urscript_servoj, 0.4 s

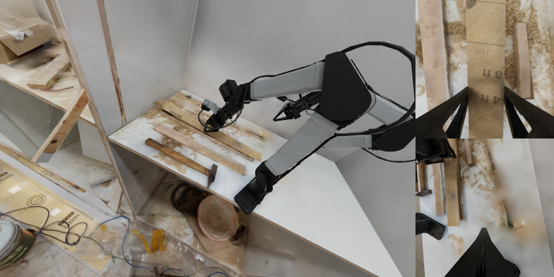R joints 5 46 50 -71 -17 -11, 164 -114 175, 34 33 -88, 38 -91 -20, 0. L joints -10 92 53 -31 -13 -35, 340 156 54, 36 16 -92, 45 -89 2, 61. Camera 56 554 420, 41 -62 -67, -61 -73 30
servoj([0.0910, 0.8113, 0.8785, -1.2410, -0.3043, -0.1996]) # right
rq_move(255) # right
servoj([-0.1728, 1.6138, 0.9254, -0.5397, -0.2216, -0.6079]) # left
rq_move(96) # left

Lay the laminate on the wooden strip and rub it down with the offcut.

servoj([0.0809, 0.8052, 0.8535, -1.2680, -0.3352, -0.2157]) # right
servoj([-0.1714, 1.6147, 0.9068, -0.5487, -0.2377, -0.6008]) # left
rq_move(202) # left
